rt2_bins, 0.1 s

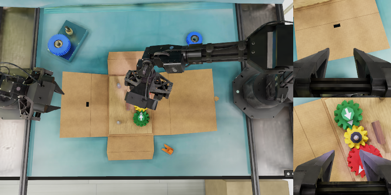R -25 -36 96, -35 3 -93, 33 94 -9, 43. L -46 257 154, -7 -41 -91, -98 19 -1, 41. Camera -160 -29 823, 18 0 -98, 0 -100 0

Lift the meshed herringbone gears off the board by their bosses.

0 134 131 129 131 132 141 81 128 128 128 128 128 128 89
